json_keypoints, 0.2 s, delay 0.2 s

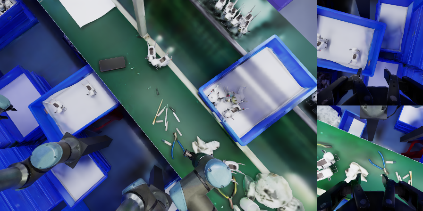R 355 -314 215, 0 0 -100, -3 100 0, 59. L 14 715 50, -1 0 -100, -98 18 1, 60. Camera 376 -88 1014, 13 6 -99, 51 -86 1
{"right": {"points": [355.5, -313.5, 334.6, 356.6, -353.1, 214.7, 354.4, -274.3, 214.5]}, "left": {"points": [14.5, 714.4, 170.0, -25.4, 721.7, 50.2, 53.1, 707.4, 49.8]}}

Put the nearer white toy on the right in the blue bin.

{"right": {"points": [345.4, -390.1, 313.6, 330.4, -427.3, 193.7, 360.5, -353.6, 193.6]}, "left": {"points": [14.4, 714.7, 171.4, -25.2, 722.2, 51.6, 53.2, 707.9, 51.2]}}
